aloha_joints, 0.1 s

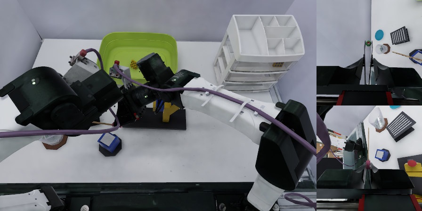R joints 45 109 86 -22 -50 11, 233 111 186, -21 87 -45, 73 -16 -66, 13. L joints -47 79 85 -93 -60 -26, 228 265 298, 65 58 -50, 0 -65 -76, 33. Camera -3 6 704, 49 -3 -87, -1 -100 3
[-0.827, 1.379, 1.483, -1.623, -1.045, -0.457, 0.37, 0.787, 1.907, 1.505, -0.379, -0.881, 0.185, 0.14]

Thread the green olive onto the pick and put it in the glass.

[-0.913, 1.328, 1.378, -1.610, -1.113, -0.296, 0.00, 0.784, 1.903, 1.505, -0.361, -0.889, 0.183, 0.00]
